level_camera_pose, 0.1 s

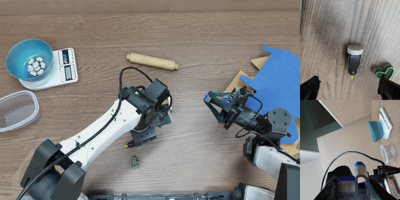R 168 695 269, -85 -2 53, -21 93 -29, 28. L -40 801 195, -1 100 -4, 38 -3 -92, 58. Camera 900, -1 93 36, 100 1 0
R542674317415498553479593471028 L490700299499600496538497408058

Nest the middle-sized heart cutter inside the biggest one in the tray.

R542674317415498553479593471023 L488702292498600497522498402058
